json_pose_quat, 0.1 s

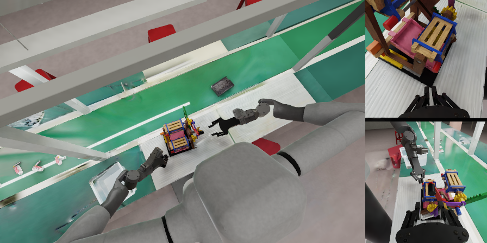R 233 -128 226, 13 96 -26, 99 -13 -1, 36. L 240 143 52, 17 -71 -68, -90 -40 19, 6. Camera 129 95 1014, 26 -13 -96, -45 -89 0
{"right": {"position": [0.233, -0.128, 0.226], "rotation": [0.401, -0.600, -0.522, -0.455], "gripper": 0.036}, "left": {"position": [0.240, 0.143, 0.052], "rotation": [0.286, 0.787, -0.468, 0.281], "gripper": 0.006}}

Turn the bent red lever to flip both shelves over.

{"right": {"position": [0.236, -0.129, 0.228], "rotation": [0.400, -0.597, -0.523, -0.458]}, "left": {"position": [0.240, 0.141, 0.053], "rotation": [0.287, 0.786, -0.469, 0.281]}}
